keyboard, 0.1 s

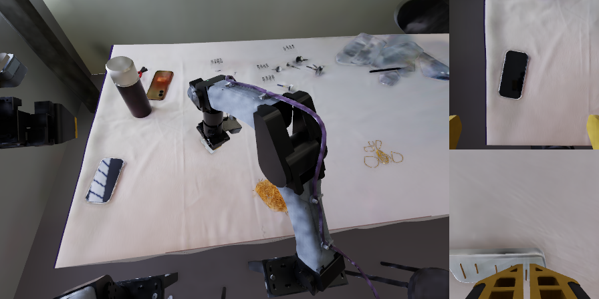R -9 559 347, 1 100 -2, 56 -2 -83, 1. L -303 273 184, -6 90 44, 99 0 13, 93. Camera 584, 5 86 51, 100 -6 0

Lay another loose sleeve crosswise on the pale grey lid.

R> x1
